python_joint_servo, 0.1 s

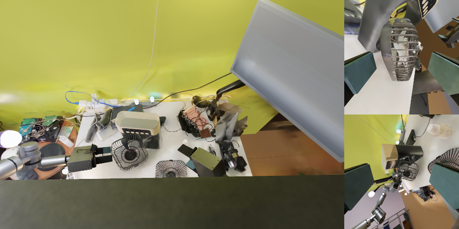R joints 103 -73 -4 115 -39 -59 -28, 259 -50 252, 62 63 -47, -33 -34 -88, 82. L joints -92 -57 126 -59 -133 61 88, 323 292 107, 22 -93 -28, -67 -35 66, 82. Torso joints 15. Base. Camera 75 0 836, 53 0 -85, -1 -100 -1
right.servo_j([1.804, -1.267, -0.066, 2.003, -0.687, -1.030, -0.489])
right.gripper.move(0.082)
left.servo_j([-1.605, -1.003, 2.193, -1.024, -2.323, 1.070, 1.530])
left.gripper.move(0.082)
torso.move(0.015)
base.move(0.000, 0.000, 0.000)

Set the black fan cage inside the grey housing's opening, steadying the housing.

left.servo_j([-1.612, -1.027, 2.205, -1.022, -2.314, 1.049, 1.529])
base.move(0.000, 0.000, 0.001)
